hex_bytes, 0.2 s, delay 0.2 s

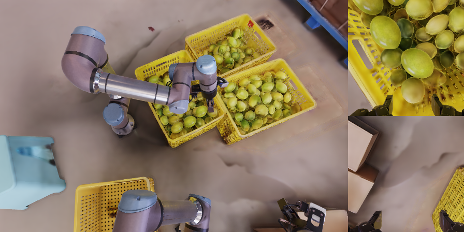R 438 729 -125, 39 87 29, -57 -2 82, 88. L 197 874 357, 24 95 -19, 3 19 98, 62. Camera 1158, 0 95 32, 100 0 0

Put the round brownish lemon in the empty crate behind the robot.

80080080080080080000081881489580080080044D
